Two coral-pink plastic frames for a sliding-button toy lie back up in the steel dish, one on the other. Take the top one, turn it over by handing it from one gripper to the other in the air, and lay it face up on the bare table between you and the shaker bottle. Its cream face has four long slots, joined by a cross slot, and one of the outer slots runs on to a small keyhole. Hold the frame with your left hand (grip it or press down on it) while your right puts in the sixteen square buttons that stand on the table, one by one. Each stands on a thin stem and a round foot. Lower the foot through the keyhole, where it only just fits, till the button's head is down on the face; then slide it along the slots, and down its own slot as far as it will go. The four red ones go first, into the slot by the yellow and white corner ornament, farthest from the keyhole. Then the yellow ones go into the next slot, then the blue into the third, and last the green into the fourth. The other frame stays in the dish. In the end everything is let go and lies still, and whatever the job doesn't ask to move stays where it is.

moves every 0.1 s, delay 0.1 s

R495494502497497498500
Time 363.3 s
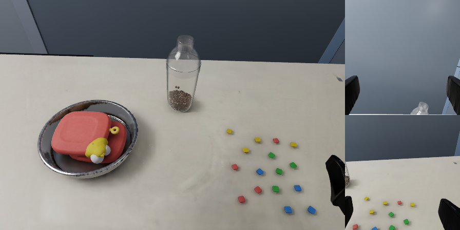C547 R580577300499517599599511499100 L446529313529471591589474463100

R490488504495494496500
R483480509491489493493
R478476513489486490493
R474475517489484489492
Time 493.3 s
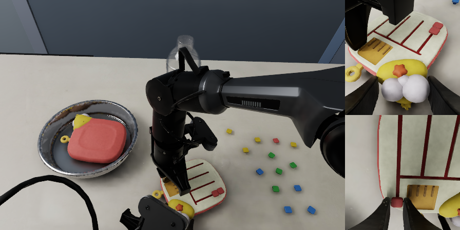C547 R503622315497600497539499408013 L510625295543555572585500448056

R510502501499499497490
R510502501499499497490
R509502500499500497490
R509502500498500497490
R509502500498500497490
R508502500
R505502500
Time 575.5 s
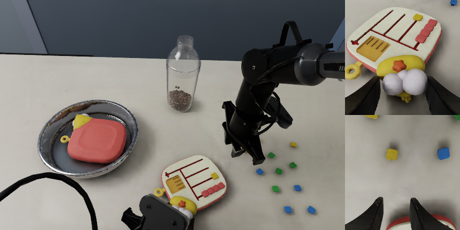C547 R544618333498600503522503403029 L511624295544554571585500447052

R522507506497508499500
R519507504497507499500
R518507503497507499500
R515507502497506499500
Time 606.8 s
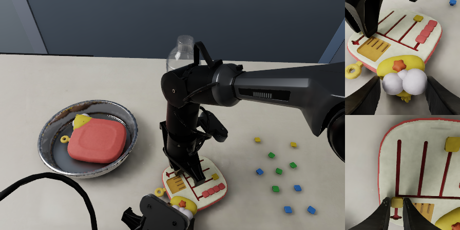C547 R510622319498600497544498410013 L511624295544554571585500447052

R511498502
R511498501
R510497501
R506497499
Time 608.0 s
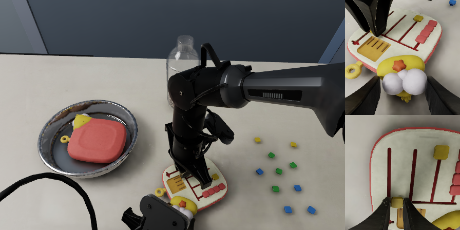C547 R513622318498600497543498410013 L511624295545554571585500447052

R497497497
R497497497
R497497497
R497498498
R498498499
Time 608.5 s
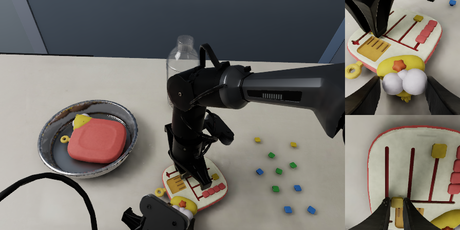C547 R513622317499600496543497410013 L511624295545554571585500447052

R498498500
R498498500
R498498500
R498498500
R498498500
R498499501
R498499501
R498499502
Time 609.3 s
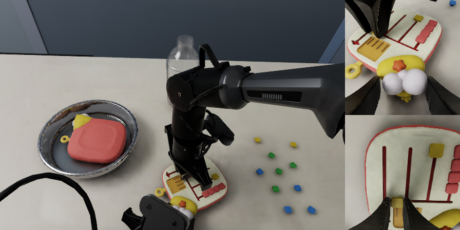C547 R513622317500600496544496410013 L511624295545554571585500447052

R498499502
R499499498
R501499493
R503499489
R504499488
R504499488
R504499488
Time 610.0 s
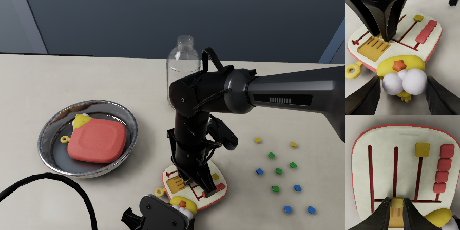C547 R515622312501600495544496410013 L511624295545554571585500447052

R504499488
R504498489
R503498491
R502497493
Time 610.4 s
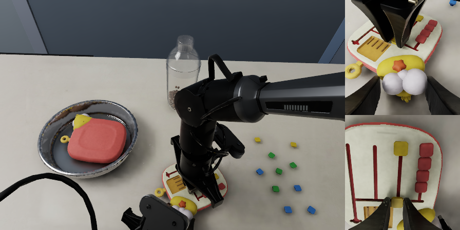C547 R517622307501600495545495411013 L511624295545554571585500447052

R499497501
R496497508
R494498512
R492498515
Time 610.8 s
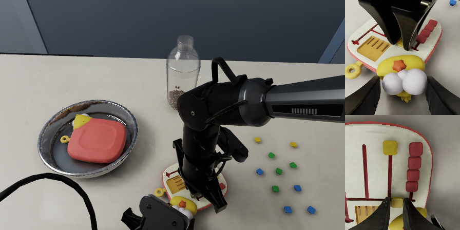C547 R518621306501600495545495411013 L511624295544554571585500447052

R494498516502501503490
R497498516502501503490
R501499513502501503490
R504500512502501502490
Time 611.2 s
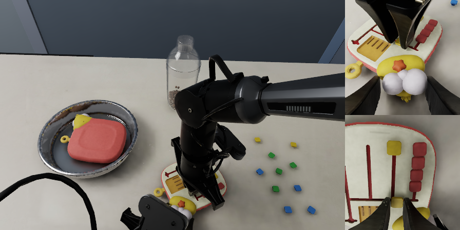C547 R517621307501600494545494411013 L510624295544554571585500447052

R506501511502501502490
R506501510503501502490
R506501509503501502490
R505500509
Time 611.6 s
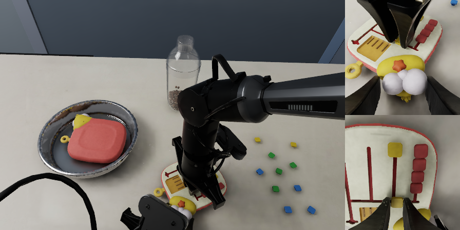C547 R517621308499600495545495411013 L510624295544554571585500447052

R505500509
R505500509
R505500509
R505500509
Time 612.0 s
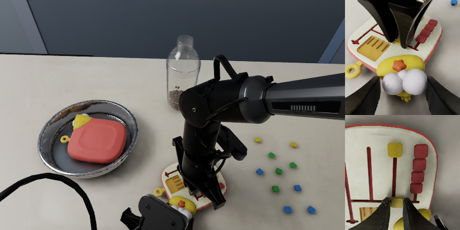C547 R517621308498600495544496410013 L510624295544554571585500447052

R505500508
R505500507
R505500506
R504500505
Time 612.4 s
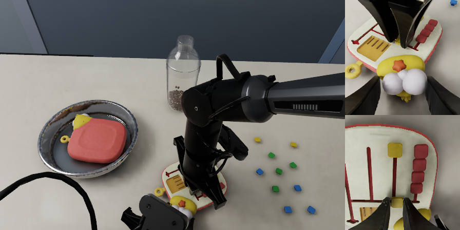C547 R517621308498600494544496410013 L511624295544554571585500447052

R503500505
R503500505
R503500504
R502500504
R502500504
R502500504
R502500504
R502500504
R502500504
R502500503
R502500503
R502500504
R500500501
R498500499
R496500497
R494499495
R492498497
R490496497
R486496497
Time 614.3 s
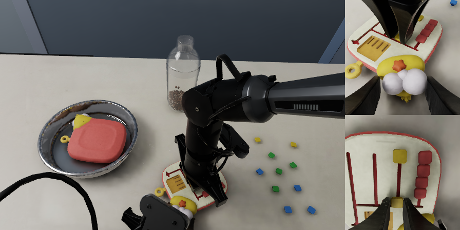C547 R519622310500600498544498410013 L511624295544554571585500447052

R484497499
R484498500
R485498501
R489498501
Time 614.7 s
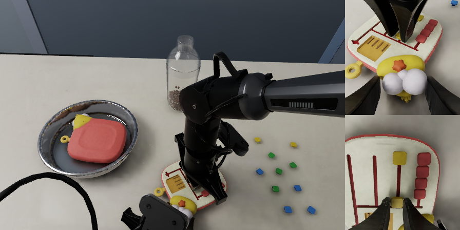C547 R519621310502600496544495410013 L511624295544554571585500448052

R491498501
R492498499500500503490
R493499497500499503490
R494500494500499503490
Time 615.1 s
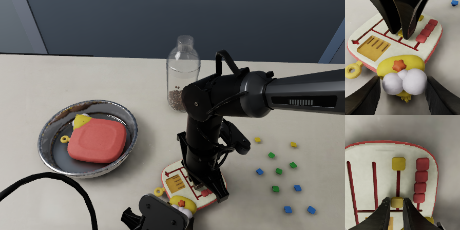C547 R520621311502600495543495410013 L511624295544554572585500448052

R494500493500499503490
R491500492499499503490
R490499491499499503490
R489499491499498503490
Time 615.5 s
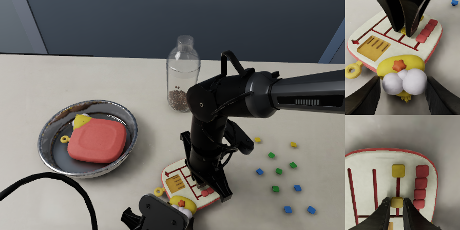C547 R522622312501600497543497410013 L511624295544554572585500448052

R489499491498499503490
R489499491498499502490
R488499491498499502490
R489499491
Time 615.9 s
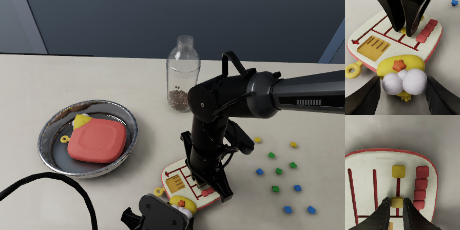C547 R522622312501600497543497410013 L511624295544554572585500448052

R490499493
R492499495
R495500497
hold
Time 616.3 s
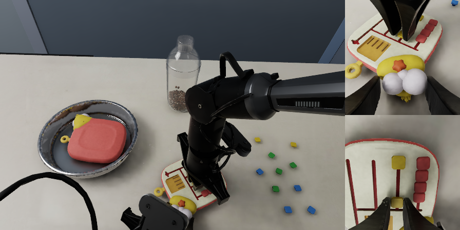C547 R519621310499600496543497410013 L511624295544554572585500448052

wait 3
R507501502
R513501504
R522501508
R531502513
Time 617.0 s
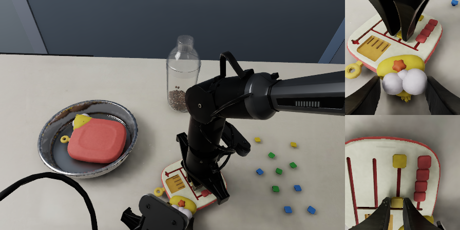C547 R520621311498600496544497410013 L511624295544554572585500448052

R528501512
R522501509
R516501505
R513501504
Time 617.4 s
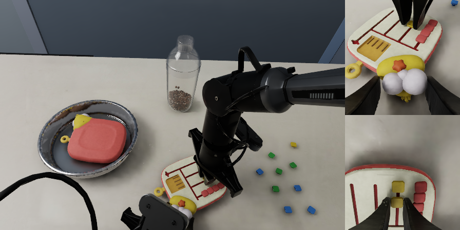C547 R526622314498600495544497410013 L511624295544554571585500448052

R509501501
R505500499
R503500499501500499514
R503500499500500499510
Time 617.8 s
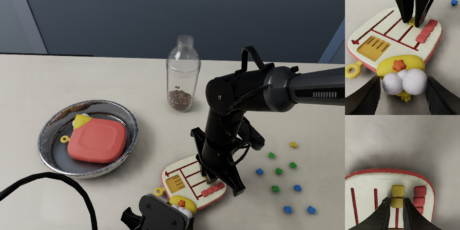C547 R527622314497600496544497410014 L511624295544554571585500448052

R504495500500500499507
R504490500
R511490510501503498500
R518492520501506498500
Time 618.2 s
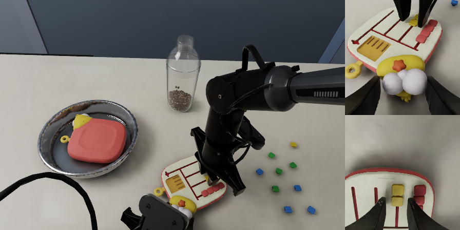C547 R527620315497600496544497410022 L511624295544554571585500448052

R527494529501509498506
R533497533500511498506
R533500529499510497500
R535502527499509497500
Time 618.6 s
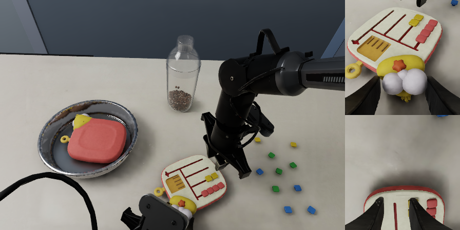C547 R534618325497600499534500406028 L511624295544554571585500448052

R537503526499508497500
R536504524499507498500
R537504523499508498500
R539504523499508498500
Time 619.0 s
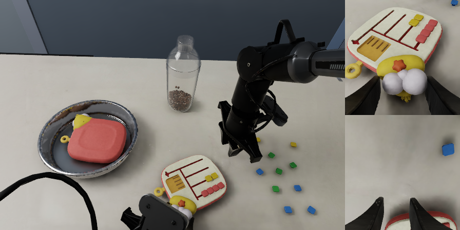C547 R542618333497600499526500403028 L511624295544554571585500448052

R537504520499507497500
R538504518499507497500
R536505516499507498500
R534504514499507498500
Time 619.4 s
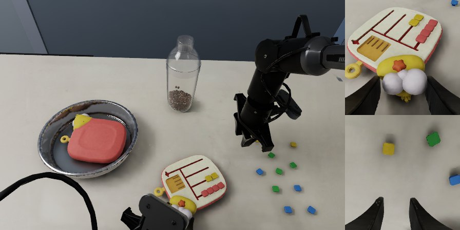C547 R554619342498600501516501401028 L511624295544554571585500448052

R526504508499505498500
R522503505498504498500
R520503504498503498500
R520503504498503498500
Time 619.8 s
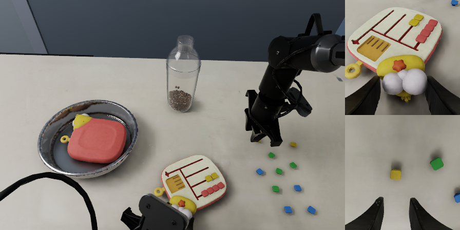C547 R560620345498600501511501401028 L511624295544554571585500448052

R519503503499503498500
R515503500498502499500
R510506499
R508508498
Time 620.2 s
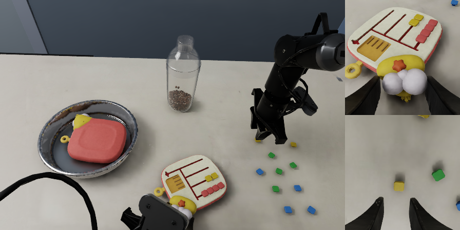C547 R563620347499600501509502400028 L511624295544554571585500448052

R506510498
R506511498
R505511499
R505508499
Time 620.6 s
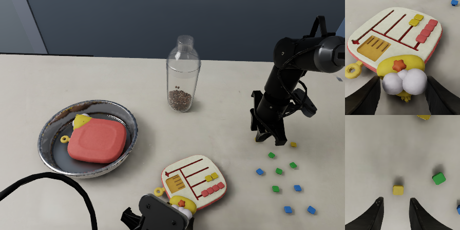C547 R563622347499600500509500400028 L511624295544554571585500448052

R506507498
R506505497
R506505497
R506505497
R506505497
R505504497
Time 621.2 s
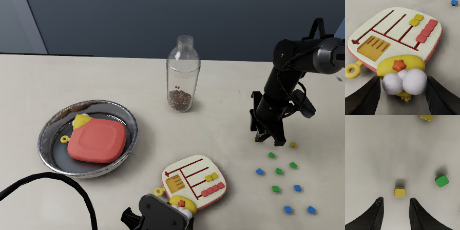C547 R564623347499600500509500400028 L511624295544554571585500448052

R503503498
R502501499
hold
hold
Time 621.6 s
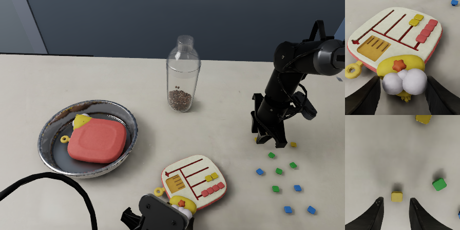C547 R564624346499600500508500400028 L511624295544554571585500448052

hold
hold
hold
L500500500500500501506
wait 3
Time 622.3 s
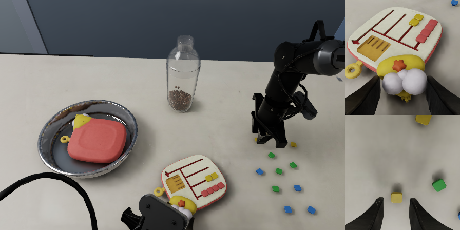C547 R564624346499600500508500400028 L511624295544554571585500448052

hold
L500500501501500500508
hold
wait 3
L500501500500500500514
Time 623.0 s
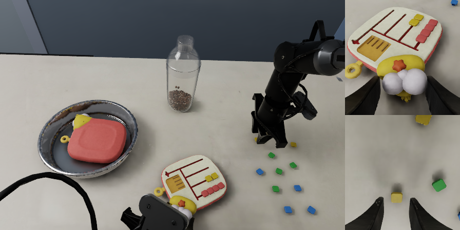C547 R564624346499600500508500400028 L511624295544554571585500447052

hold
L500498501501500499496
L503493503502499498489
L503492504503499498494
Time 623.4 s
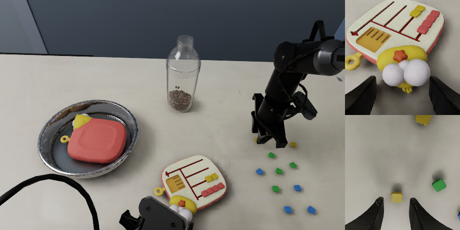C547 R564624346499600500508500400028 L509627294543557570585501447055

L503492503503500498500
L504493503502500498500
L504494502
L503496501501500498516
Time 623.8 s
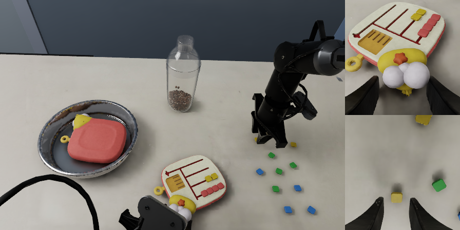C547 R564624346499600500508500400028 L509626295543556571585501448054

L503497501501500499516
L502498500500500499508
hold
hold
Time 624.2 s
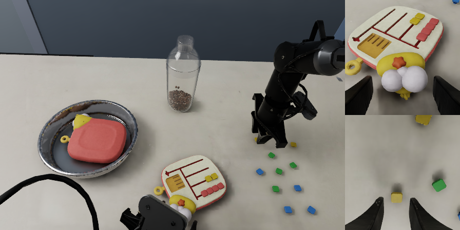C547 R564624346499600500508500400028 L510625295543555572585500448069

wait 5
L501501502
L502501505500499499500
L504501507501499498500
L503501507
L502502506
